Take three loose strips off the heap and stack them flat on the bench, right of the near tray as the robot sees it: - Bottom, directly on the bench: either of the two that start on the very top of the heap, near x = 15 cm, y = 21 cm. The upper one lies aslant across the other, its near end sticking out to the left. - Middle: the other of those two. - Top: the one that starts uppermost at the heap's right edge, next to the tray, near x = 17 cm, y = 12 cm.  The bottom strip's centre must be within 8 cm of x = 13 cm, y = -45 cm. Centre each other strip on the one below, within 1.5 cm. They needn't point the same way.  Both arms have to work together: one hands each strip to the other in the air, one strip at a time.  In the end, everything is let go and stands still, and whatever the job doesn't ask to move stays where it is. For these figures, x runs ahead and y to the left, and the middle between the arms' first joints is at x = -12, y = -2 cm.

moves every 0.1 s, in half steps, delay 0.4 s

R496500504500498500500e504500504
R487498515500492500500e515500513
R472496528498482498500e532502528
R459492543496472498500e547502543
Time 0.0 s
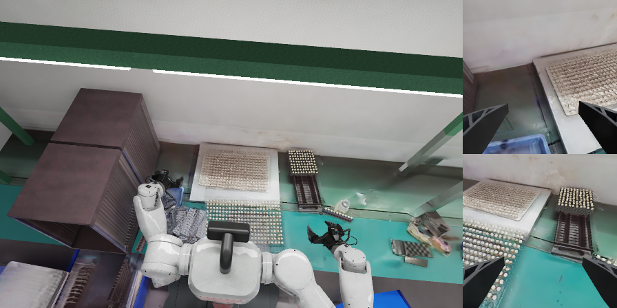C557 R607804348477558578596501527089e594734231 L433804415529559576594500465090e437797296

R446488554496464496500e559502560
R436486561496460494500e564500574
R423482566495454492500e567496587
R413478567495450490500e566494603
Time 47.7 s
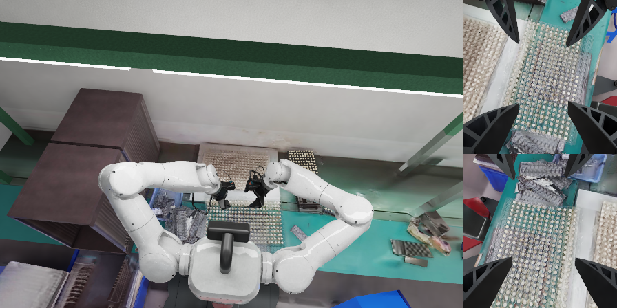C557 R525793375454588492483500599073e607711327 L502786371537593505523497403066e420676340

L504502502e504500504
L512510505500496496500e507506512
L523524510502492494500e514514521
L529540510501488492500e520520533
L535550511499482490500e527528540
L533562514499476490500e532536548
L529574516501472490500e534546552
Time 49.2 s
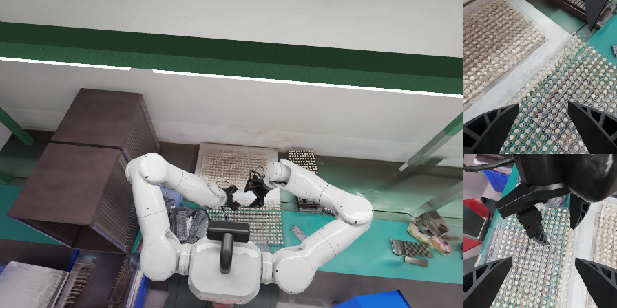C557 R525793375454588492483500598073e607711327 L509814383538586533570496428066e432696359

L415578414490458529500e535578515
L417562410490464531500e533572510
L427546411490470527500e528564504
L442532422492476523500e522552502
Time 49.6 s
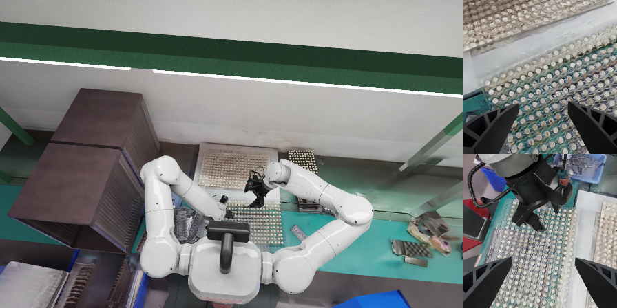C557 R525793375454588492483500598073e607711327 L493835376510591540592506462066e439712366

L457520437493482519500e518538501
L479512461495492510500e512522499
L499506484e508508499
L504502496
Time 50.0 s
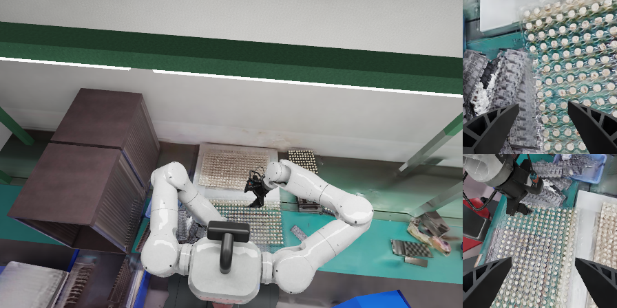C557 R525793375454588492483500598073e607711327 L475846360480592534596525488066e444725368

L504500498
L504500498
L504500498
L504500498
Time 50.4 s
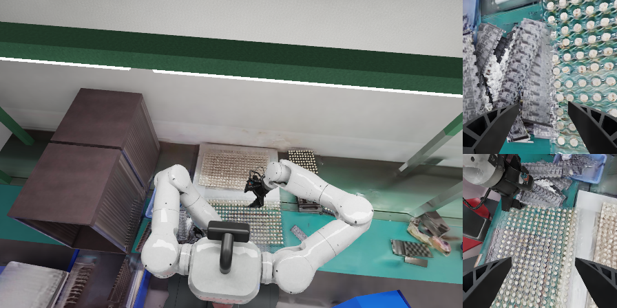C557 R525793375454588492483500598073e607711327 L471848354472591530595531493066e446730368

hold
hold
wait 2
L498502500500500500489
L494506502502498502489
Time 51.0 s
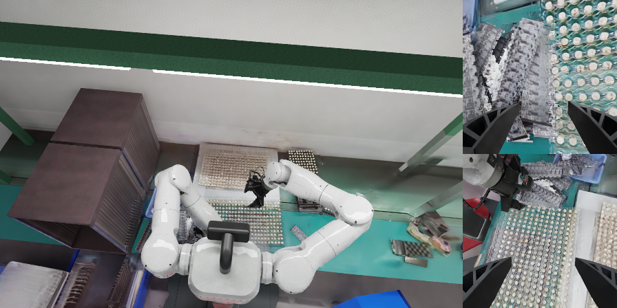C557 R525793375454588492483500598073e607711327 L471848353472591530595531493066e447730368

L490508505502498502494
L490510505502500504500
L490510507
L492508507
L490508507502500504500
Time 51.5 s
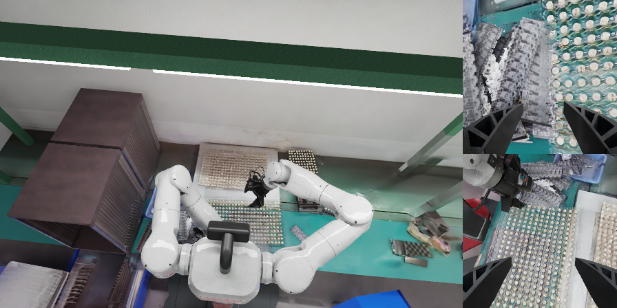C557 R525793375454588492483500598073e607711327 L471848353472591530595531494056e447730368

L490510505
L492510505e496512498
L490508505502498502500
L486508505502496504500
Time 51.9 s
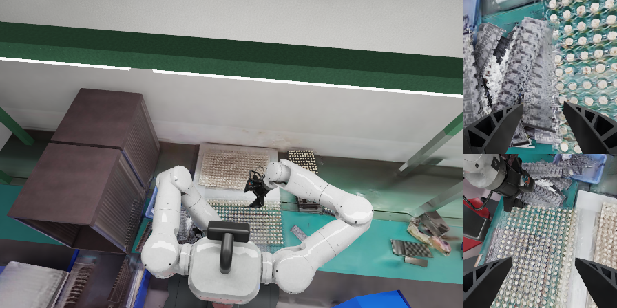C557 R525793375454588492483500598073e607711327 L469850355470590531594533494056e448732368

L490506505
L492508503
L492510503
L492510503
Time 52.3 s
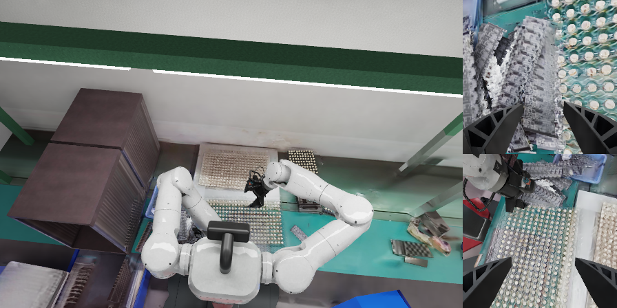C557 R525793375454588492483500598073e607711327 L468852355469589532594535494056e448733367

L494510502
L494508500
L494506500
L496504502
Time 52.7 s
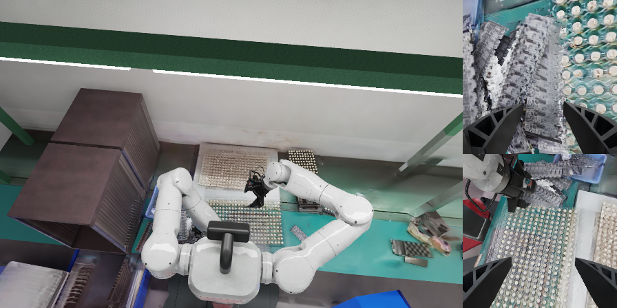C557 R525793375454588492483500598073e607711327 L467853356468589532593536495056e448735367

L496504502
L496506502
L494506500
L494504500
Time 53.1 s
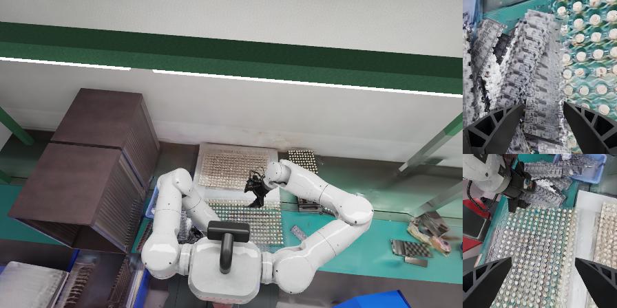C557 R525793375454588492483500598073e607711327 L466855356468589532593536495056e448736367

L496504502
L496504502
L496502502
L496502500
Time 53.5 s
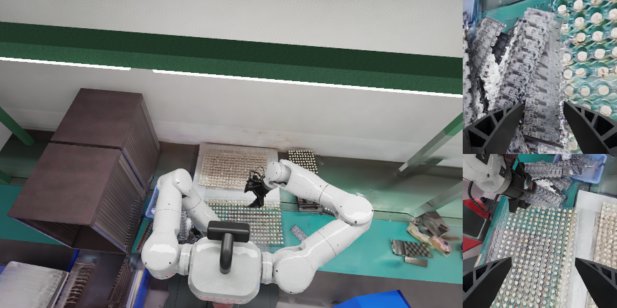C557 R525793375454588492483500598073e607711327 L466855356468589532593536495056e448736367

L496502502
L496500502
hold
hold
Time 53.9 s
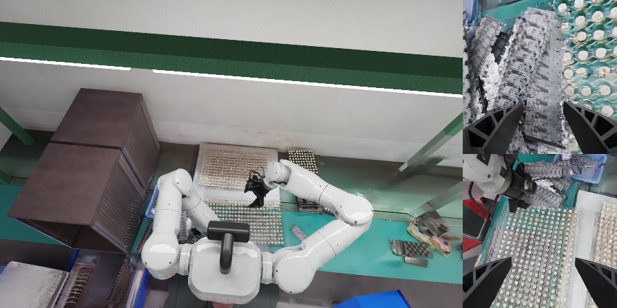C557 R525793375454588492483500598073e607711327 L466856356468589532593536495056e448737367

hold
L496500500500500500504
L496500500
hold
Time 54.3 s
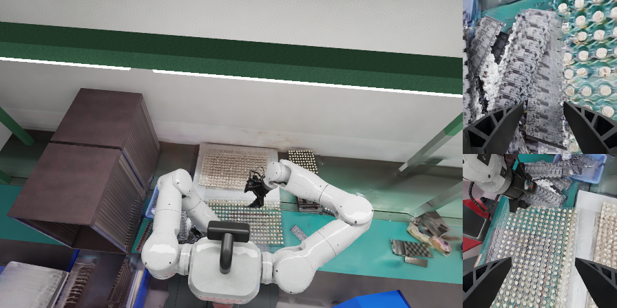C557 R525793375454588492483500598073e607711327 L466856356468589532593536495056e448737367

hold
hold
hold
L500502496500500494500
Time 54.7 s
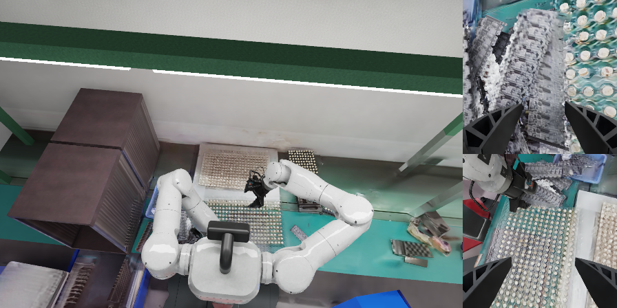C557 R525793375454588492483500598073e607711327 L465856356468589532593536495059e447736367

L502502494499500488500
L500502494499500490500
L498502498499500492500
L496502498500500496468
L496502498500500500468
L506502498498502498480
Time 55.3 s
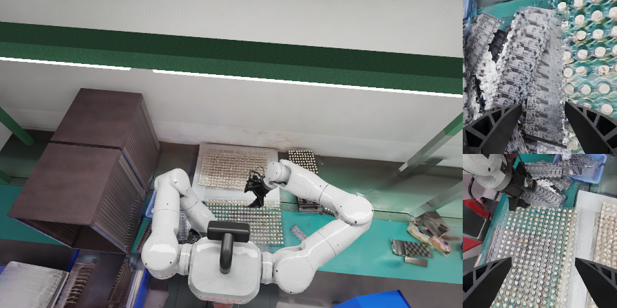C557 R525793375454588492483500598073e607711327 L466856355473591532595531495059e445736367

L504500500498500498487
L502498502500500500487
L502498500500500500487
hold
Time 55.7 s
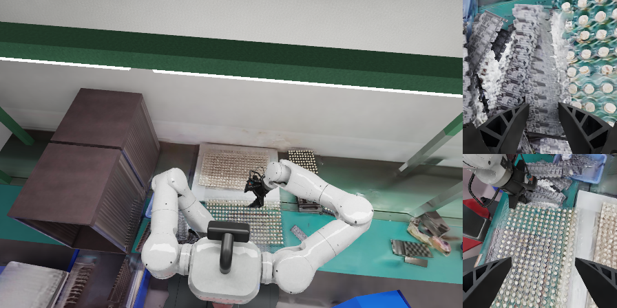C557 R525793375454588492483500598073e607711327 L465856355474591532596529495041e443735367

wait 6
L508486499
L514472499
L520464505500508498490
L525460508500516498490
L529458514500524496490
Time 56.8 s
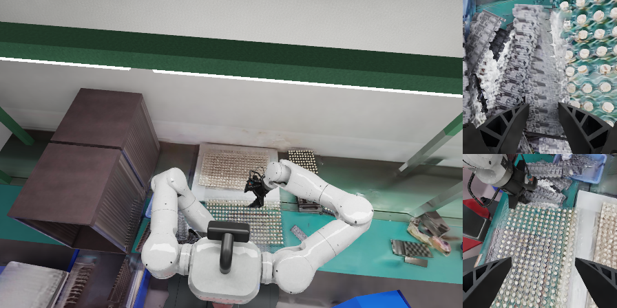C557 R525793375454588492483500598073e607711327 L465855355474591531596529495041e442734367

L533458518500532494490
L532456520500536494490
L530454520500538494490
L532452522500536494490
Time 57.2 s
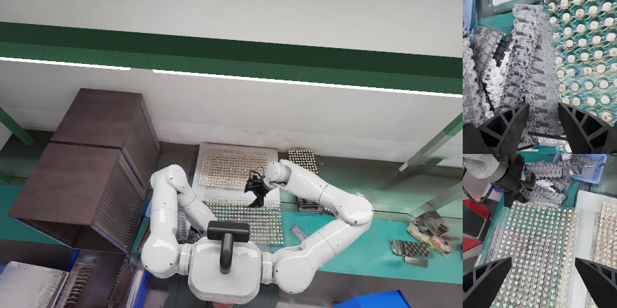C557 R525793375454588492483500598073e607711327 L468849355476592532595528490041e443730368

L530452522500534494490
L530454524500534494490
L528454522500534494490
L528452524500534494490
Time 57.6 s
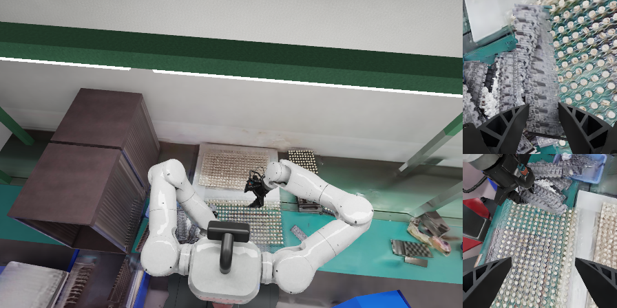C557 R525793375454588492483500598073e607711327 L476840358491593534589523461041e443717367

L528452524500534494490
L528452526502534494490
L528452524502534494490
L528452522500534494490
